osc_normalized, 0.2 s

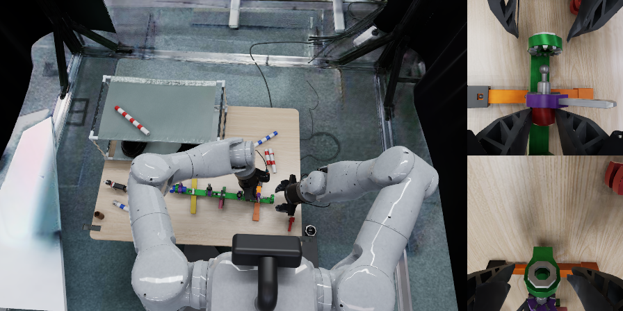R 328 -85 59, 3 49 -87, -100 7 1, 56. L 336 -4 56, -27 -26 -93, -96 5 27, 20. Camera -23 53 1304, 38 2 -92, 5 -100 0

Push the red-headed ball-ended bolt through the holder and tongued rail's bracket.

[0.000, 0.021, -0.032, 0.000, 0.000, 0.000, -0.44, 0.000, 0.000, 0.000, 0.000, 0.000, 0.000, 0.78]
